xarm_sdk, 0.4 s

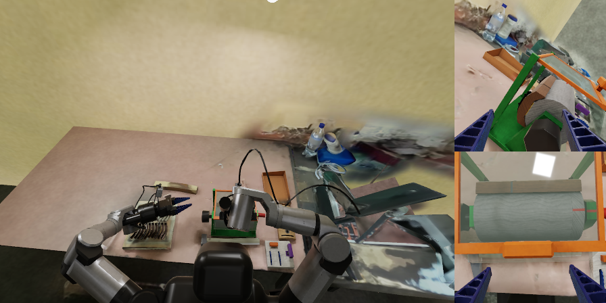R 331 -78 250, 43 1 -90, 1 -100 0, 79. L 448 151 172, 37 -93 5, -79 -29 53, 72. Camera -91 -22 1077, 70 -1 -71, 2 -100 3
right.set_servo_cartesian([331.2, -77.8, 250.3, -179.7, -25.7, 0.4])
right.set_gripper_position(650)
left.set_servo_cartesian([448.0, 150.8, 171.6, 85.0, -57.5, 26.0])
left.set_gripper_position(589)

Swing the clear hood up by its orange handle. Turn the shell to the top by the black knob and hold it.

right.set_servo_cartesian([331.2, -77.8, 250.3, -179.8, -25.7, 0.4])
right.set_gripper_position(652)
left.set_servo_cartesian([434.9, 127.9, 144.8, 87.9, -52.7, 15.5])
left.set_gripper_position(575)
